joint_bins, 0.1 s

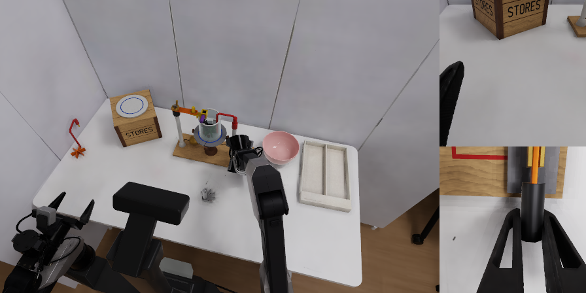R joints 27 129 -89 25 -12 24, 435 -150 32, 42 1 -91, 0 -100 -1, 14. L joints -1 1 -1 0 1 1, 124 331 165, 100 -1 -3, -1 -100 -2, 98. Camera -138 -195 965, 57 14 -81, 24 -97 0

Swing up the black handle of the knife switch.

129 125 127 128 125 127 26 128 128 128 128 128 128 255
